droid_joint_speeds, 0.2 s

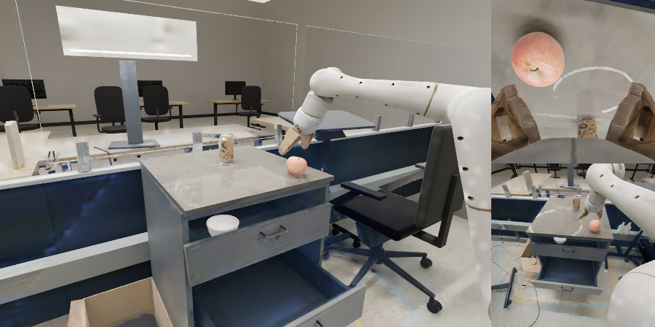R joints 25 18 -4 62 -7 74 -161, 706 -110 112, 43 3 -90, -5 100 1, 117. Camera 51 634 350, 75 -60 -28, -62 -78 1

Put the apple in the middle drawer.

[-0.10, -0.01, 0.00, 0.00, 0.05, 0.00, -0.10, 0.35]
